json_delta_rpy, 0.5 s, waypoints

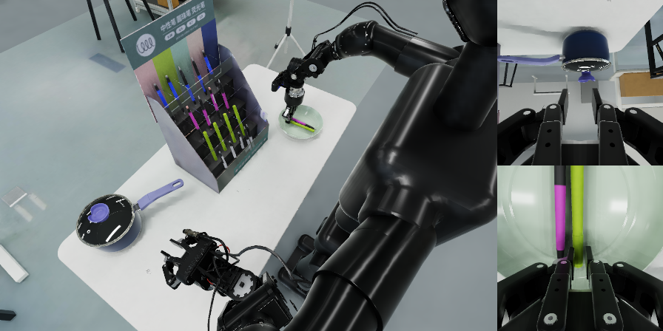R 417 -299 22, 3 0 -100, -7 100 0, 15. L 365 413 209, 87 8 -49, -7 100 4, 30. Camera 103 451 860, 32 -45 -84, -82 -58 0

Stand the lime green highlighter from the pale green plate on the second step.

{"right": {"position": {"x": 0.6, "y": -0.8, "z": 0.5}, "rotation": {"roll": 0.1, "pitch": -0.1, "yaw": -0.5}, "grip": 0.00}}
